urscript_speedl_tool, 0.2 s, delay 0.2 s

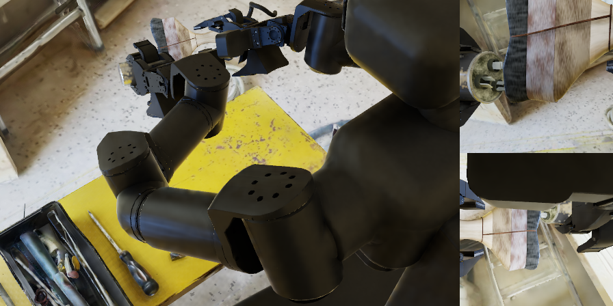R -61 966 970, -80 46 37, -17 -78 60, 45. L -208 998 905, -53 59 61, 18 78 -59, 51. Camera 1168, 0 82 57, 100 0 0

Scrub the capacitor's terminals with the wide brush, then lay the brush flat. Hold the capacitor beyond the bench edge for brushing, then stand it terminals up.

speedl(in_tool([0.006, -0.163, 0.006, 0.01, 0.00, 0.00]), a=5) # right
rq_move(255) # right
speedl(in_tool([-0.003, 0.000, 0.001, -0.02, -0.01, 0.00]), a=5) # left
rq_move(232) # left
